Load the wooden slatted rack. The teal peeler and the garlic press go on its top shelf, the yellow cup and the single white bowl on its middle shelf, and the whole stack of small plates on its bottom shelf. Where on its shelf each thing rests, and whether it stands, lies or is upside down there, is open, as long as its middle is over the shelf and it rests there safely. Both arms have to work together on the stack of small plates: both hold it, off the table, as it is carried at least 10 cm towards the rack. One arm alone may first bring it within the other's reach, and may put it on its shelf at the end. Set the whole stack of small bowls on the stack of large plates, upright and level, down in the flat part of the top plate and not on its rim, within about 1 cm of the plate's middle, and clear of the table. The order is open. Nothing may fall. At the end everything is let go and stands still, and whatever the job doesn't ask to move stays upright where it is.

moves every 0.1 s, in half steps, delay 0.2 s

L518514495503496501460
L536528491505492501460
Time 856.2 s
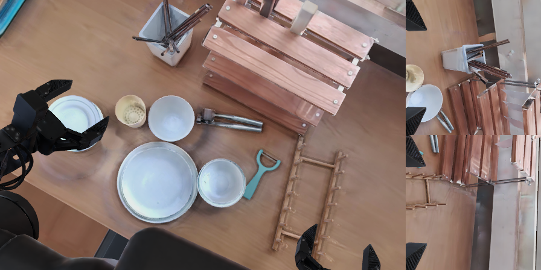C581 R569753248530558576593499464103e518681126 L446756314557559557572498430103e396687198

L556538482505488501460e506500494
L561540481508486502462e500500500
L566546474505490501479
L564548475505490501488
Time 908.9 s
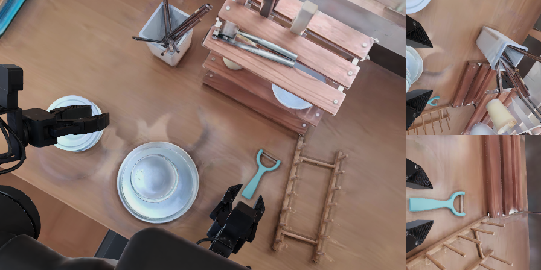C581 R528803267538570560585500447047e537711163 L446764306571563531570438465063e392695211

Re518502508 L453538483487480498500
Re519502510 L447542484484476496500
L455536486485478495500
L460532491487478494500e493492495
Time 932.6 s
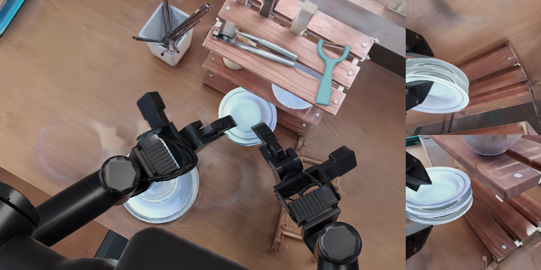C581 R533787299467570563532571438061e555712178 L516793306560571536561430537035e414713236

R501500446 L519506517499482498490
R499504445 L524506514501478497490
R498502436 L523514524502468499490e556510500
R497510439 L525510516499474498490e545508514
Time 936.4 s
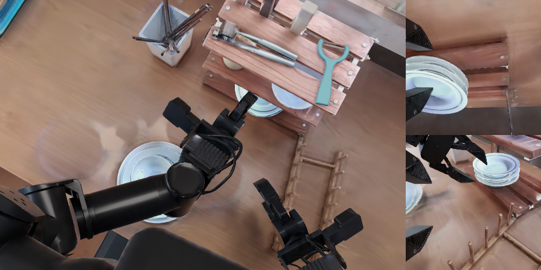C581 R533784268467571562533570437063e557702151 L528798320543570556542429556056e434716248

L461430437e430492487
L473440449
L481454458
L489478476
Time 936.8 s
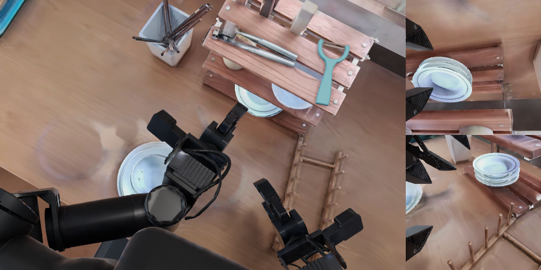C581 R533784268467571562533570437063e557702151 L521785310543570556542429556056e422715244

L497494490
hold
hold
hold
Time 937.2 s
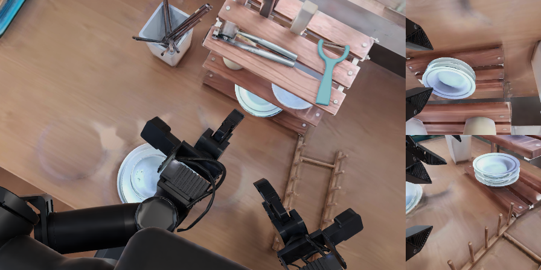C581 R533784268467571562533570437063e557702151 L519780306543571556542429556056e418714243

hold
hold
hold
hold
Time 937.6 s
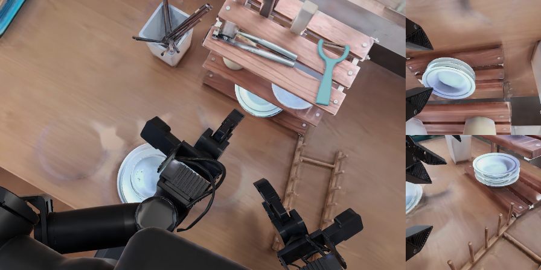C581 R533784268467571562533570437063e557702151 L519780306543571556542429556056e418714243

hold
hold
hold
hold
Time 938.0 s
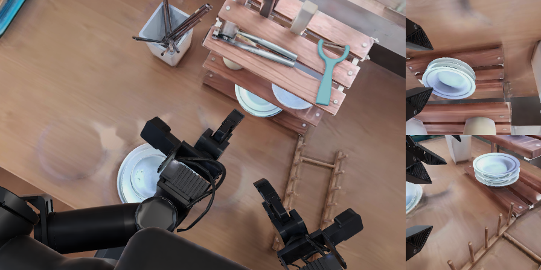C581 R533784268467571562533570437063e557702151 L519780306543571556542429556056e418714243

hold
hold
hold
hold
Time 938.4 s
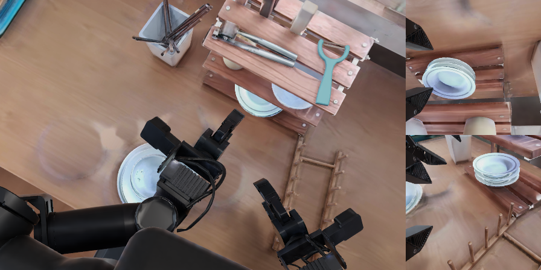C581 R533784268467571562533570437063e557702151 L519780306543571556542429556056e418714243

done
